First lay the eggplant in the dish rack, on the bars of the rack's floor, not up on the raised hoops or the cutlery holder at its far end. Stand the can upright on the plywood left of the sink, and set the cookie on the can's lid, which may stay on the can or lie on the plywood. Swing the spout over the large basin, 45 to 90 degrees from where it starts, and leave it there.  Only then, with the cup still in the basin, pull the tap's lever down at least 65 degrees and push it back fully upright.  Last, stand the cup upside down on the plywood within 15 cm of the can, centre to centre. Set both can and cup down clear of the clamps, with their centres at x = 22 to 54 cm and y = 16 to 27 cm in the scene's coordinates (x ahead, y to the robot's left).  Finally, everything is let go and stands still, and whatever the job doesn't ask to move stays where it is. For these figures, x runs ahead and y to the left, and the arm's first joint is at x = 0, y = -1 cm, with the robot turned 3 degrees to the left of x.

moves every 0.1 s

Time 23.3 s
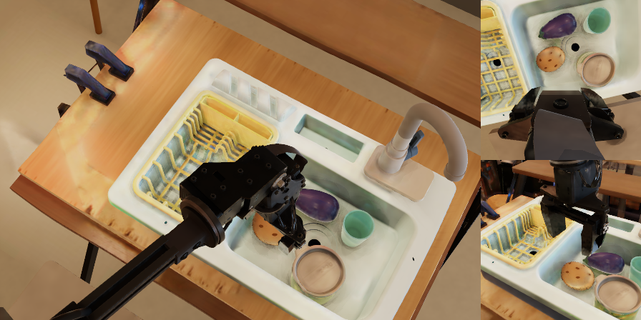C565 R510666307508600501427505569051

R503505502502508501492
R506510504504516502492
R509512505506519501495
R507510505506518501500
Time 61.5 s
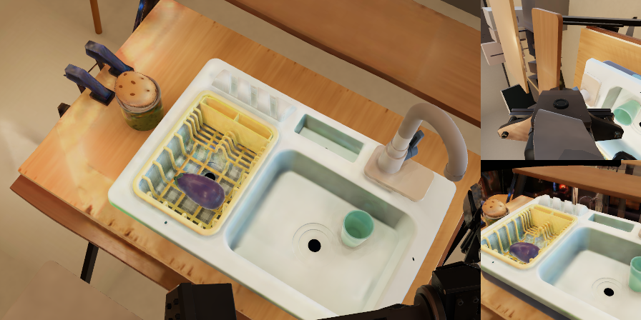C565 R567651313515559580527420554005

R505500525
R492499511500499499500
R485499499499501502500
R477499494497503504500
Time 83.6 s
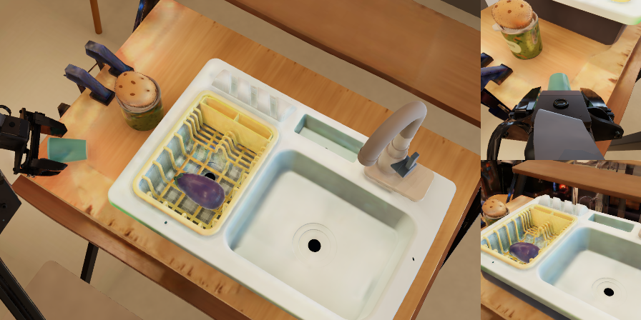C565 R435697345580560506493499600050

R499503501
R499502500
hold
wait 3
R501500500499500508500
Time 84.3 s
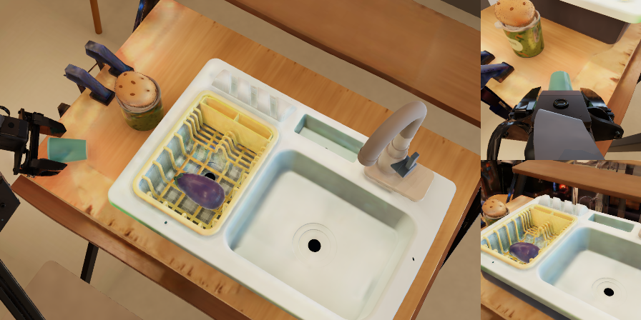C565 R435698345579560508491498600050

R503500499498500516500
R505498498498501519500
R508493498498502520500
R506494499498502521500
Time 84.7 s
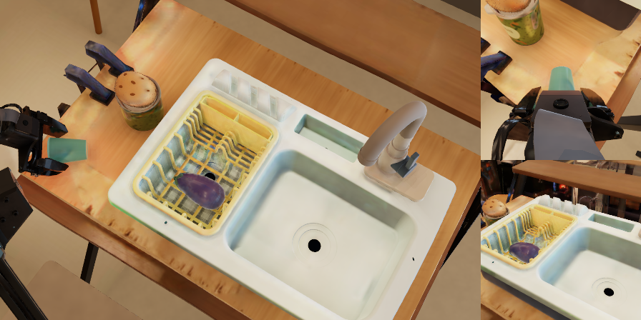C565 R435699345561579507490499599050

R506495499499502520500
R505496500499501519500
R505496499499501520500
R505496500499501520500
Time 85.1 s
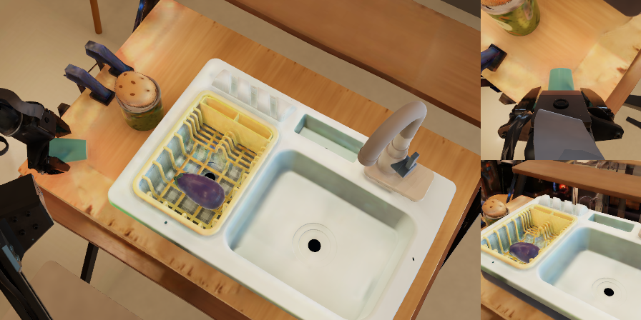C565 R436699345537593504490499600050

R506495500499502519500
R505497500499502519500
R505498500499501520500
R505498500499502520500
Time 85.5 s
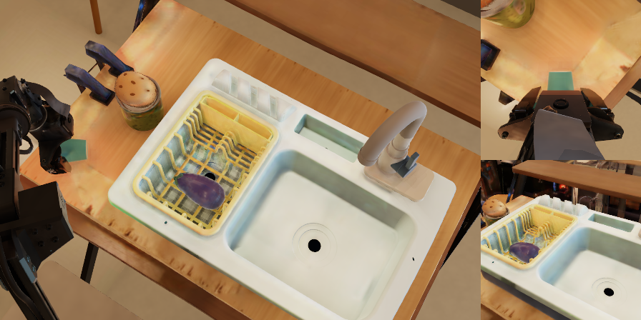C565 R436699345511599501490500600050

R506498500499502519500
R505499500499501519500
R505499500499502519500
R505501499498502519500
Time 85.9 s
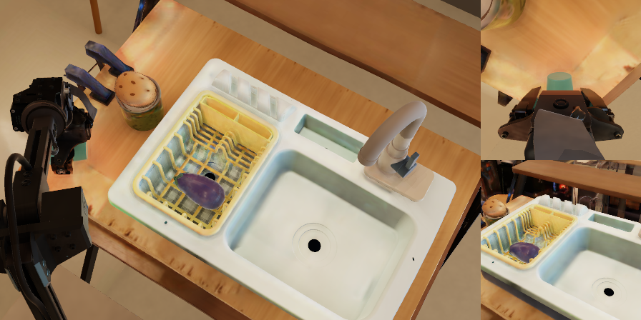C565 R437700345483599497490501600050

R505503498497502519500
R505503499498502519500
R506502499498502519500
R505502499498502512469
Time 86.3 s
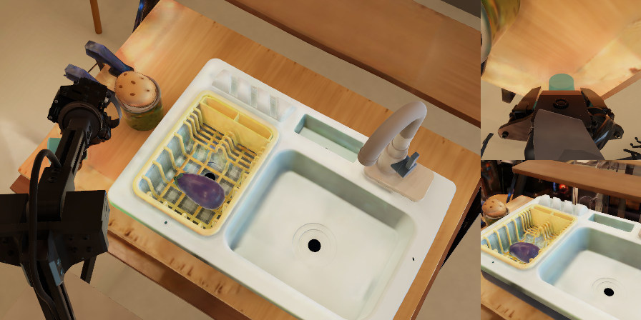C565 R438700345460591497492499600044

R504502498498501504469
R501500498499500501482
R500500498499500501485
R500500498499500501485
R500500498499500501485
